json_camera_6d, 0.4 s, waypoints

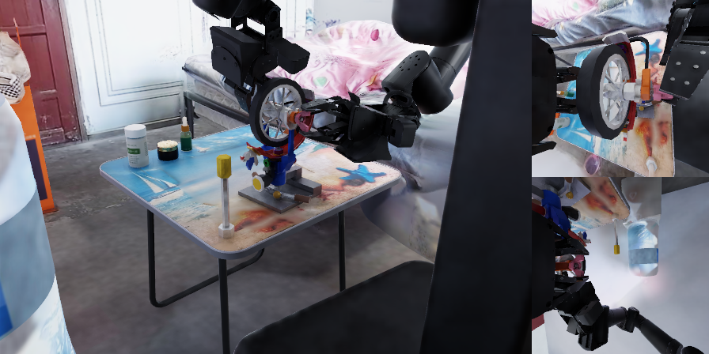R 81 -109 917, -94 4 -35, 8 -94 -34, 41. L -26 -164 1023, -1 70 71, -73 48 -49, 38. Camera 461, 0 -92 -40
{"right": {"position": [0.081, -0.109, 0.917], "rotation": [0.342, 0.348, -0.873, 0.082, -0.936, -0.341], "gripper": 0.041}, "left": {"position": [-0.026, -0.164, 1.023], "rotation": [0.688, 0.518, -0.509, -0.726, 0.484, -0.488], "gripper": 0.038}}

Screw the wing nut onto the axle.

{"right": {"position": [0.081, -0.109, 0.917], "rotation": [0.341, 0.348, -0.873, 0.082, -0.936, -0.341], "gripper": 0.000}, "left": {"position": [-0.024, -0.167, 1.026], "rotation": [0.590, 0.561, -0.581, -0.733, 0.072, -0.676], "gripper": 0.038}}
